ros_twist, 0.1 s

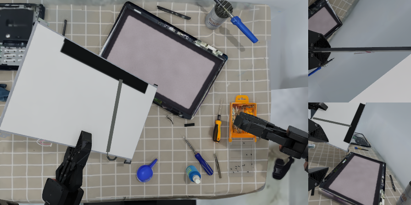R 261 -256 209, 39 82 -43, 10 -50 -86, 51. L 224 129 260, 94 -32 -12, -13 -67 73, 7. Camera 296 4 870, 1 -6 -100, 0 -100 6

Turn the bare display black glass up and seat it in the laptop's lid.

right_twist: {linear: {x: 0.015, y: -0.054, z: 0.011}, angular: {x: -0.06, y: -0.04, z: -0.08}}
right_gripper: {position: 0.050}
left_twist: {linear: {x: -0.001, y: -0.010, z: 0.001}, angular: {x: 0.69, y: -0.21, z: -0.10}}
left_gripper: {position: 0.000}
